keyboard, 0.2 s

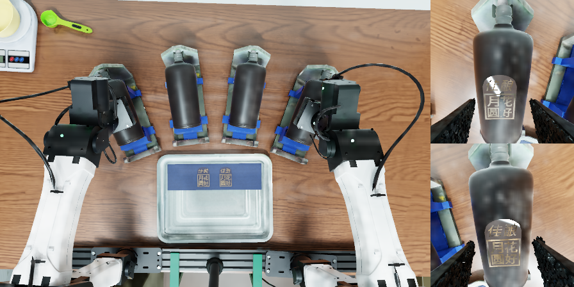R 253 702 108, 14 91 38, 94 0 -35, 58. L -251 701 109, -13 93 35, 94 0 34, 58. Camera 851, 0 100 4, 100 0 0

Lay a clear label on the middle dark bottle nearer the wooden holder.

R> r23 s2 i3 L> r23 s2 i4
